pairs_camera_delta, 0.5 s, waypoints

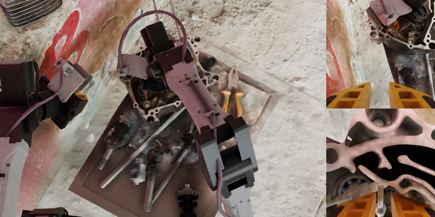R -41 -84 1085, -31 8 95, 15 -98 14, 14. L -192 -32 909, 46 -23 86, 71 67 -19, 17. Camera 1083, 0 -28 -96

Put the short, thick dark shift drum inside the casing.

R: position x=+0 y=-12 z=-49 rotation rx=+0.1 ry=+5.4 rz=+13.1 grip=-1 | L: position x=+0 y=+0 z=+0 grip=+1
